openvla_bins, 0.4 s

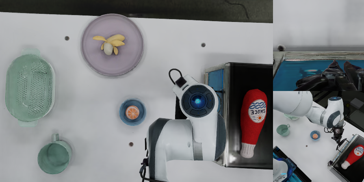R 238 57 893, 26 7 96, 6 -100 6, 9. Camera 1063, 4 -5 -100

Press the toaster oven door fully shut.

92 125 112 128 129 128 100
